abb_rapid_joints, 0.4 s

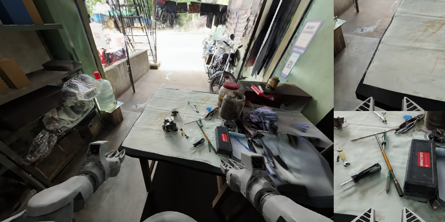R joints -110 2 -4 -172 -2 -59 -4, 349 -237 153, 79 -6 -61, -6 -100 1, 30. L joints 95 0 -3 -169 -1 70 -2, 399 243 156, 81 1 -59, 1 -100 0, 30. Base. Camera 54 26 649, 80 -1 -59, -1 -100 0
T_ROB_R: MoveAbsJ [-110.0,1.7,-4.2,-171.8,-2.5,-59.0,-4.3], vmax, fine, tool0;
T_ROB_R: g_MoveTo 29.6;
T_ROB_L: MoveAbsJ [94.8,-0.2,-3.4,-168.6,-1.5,69.9,-1.7], vmax, fine, tool0;
T_ROB_L: g_MoveTo 30.5;
Set_base [0.0,0.0,0.0];

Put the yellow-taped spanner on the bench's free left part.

T_ROB_R: g_MoveTo 29.3;
Set_base [18.4,6.0,1.0];
